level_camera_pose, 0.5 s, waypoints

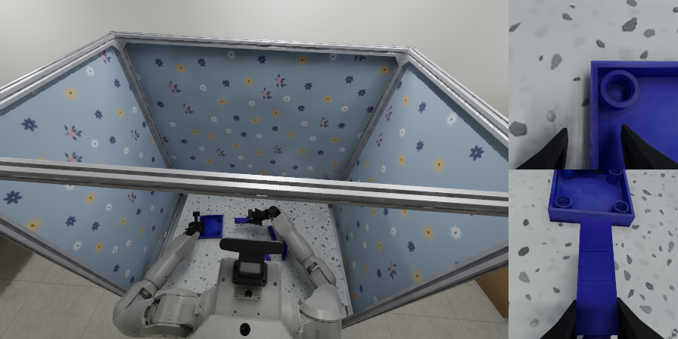R -11 1234 659, -79 61 6, -3 -14 99, 30. L -348 1314 667, -5 74 67, 100 0 7, 44. Camera 1347, 2 74 67, 100 -2 0
R497808415421561506497486599030 L413829417495574567600500507044

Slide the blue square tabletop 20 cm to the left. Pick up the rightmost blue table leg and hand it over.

R497808415421561506497486599015 L413814418496574568600500506045
